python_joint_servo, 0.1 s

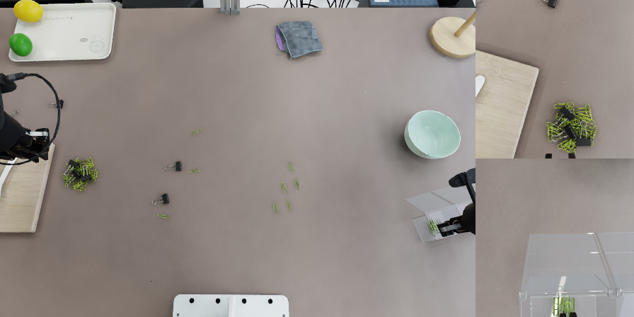R joints 30 -111 112 -50 111 54, 270 -511 44, 0 -1 -100, 25 -97 1, 7. L joints -48 -94 -114 -97 -121 -68, 422 427 143, 0 0 -100, 25 -97 0, 18. Camera 181 -11 785, 34 -1 -94, -1 -100 1
right.servo_j([0.529, -1.944, 1.953, -0.881, 1.932, 0.940])
right.gripper.move(0.007)
left.servo_j([-0.831, -1.642, -1.983, -1.696, -2.118, -1.192])
left.gripper.move(0.018)

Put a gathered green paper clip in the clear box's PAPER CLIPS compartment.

right.servo_j([0.539, -1.954, 1.975, -0.897, 1.938, 0.924])
right.gripper.move(0.018)
